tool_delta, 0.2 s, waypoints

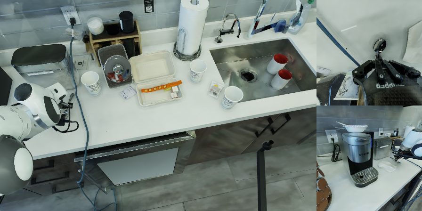R -465 944 563, 3 93 37, -100 0 8, 7. Camera 962, 0 85 52, 100 0 0

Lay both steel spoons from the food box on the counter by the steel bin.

R500500500500500500540
